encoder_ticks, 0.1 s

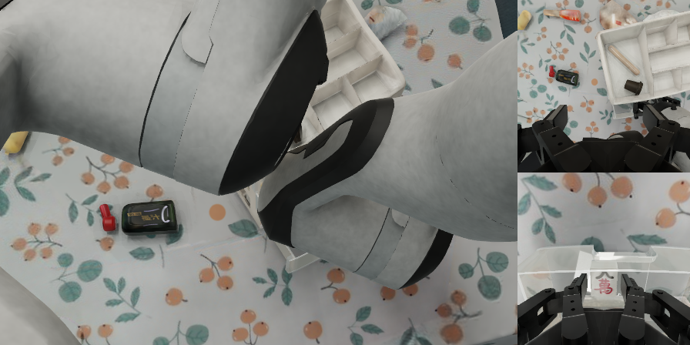R joints 12 15 10 -156 59 184 81, 401 -173 36, 20 6 -98, -28 96 0, 41. L joints -16 -15 -19 -133 2 127 -85, 420 -27 335, 19 1 -98, 7 -100 0, 85. Camera 118 39 876, 39 -11 -91, -26 -97 0
2181,2215,2165,274,2715,4144,2971,41,1865,1872,1837,538,2075,3489,1085,85

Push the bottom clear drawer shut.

2269,2180,2067,255,2646,4116,3038,40,1865,1872,1837,538,2075,3489,1085,85
